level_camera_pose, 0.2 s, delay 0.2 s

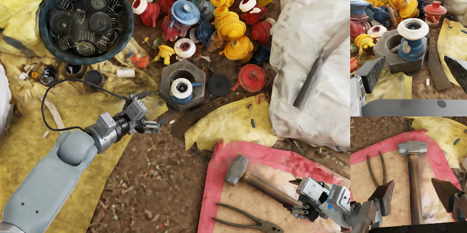R 289 1060 87, -45 85 27, 51 0 86, 59. L -39 1106 342, 69 48 55, 62 0 -78, 87. Camera 1222, 0 96 27, 100 0 0
R572765272455585527551500586059 L490777336569548555562500422087

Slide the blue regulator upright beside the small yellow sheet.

R575761270455585527551500586060 L492778337569547555562500422088
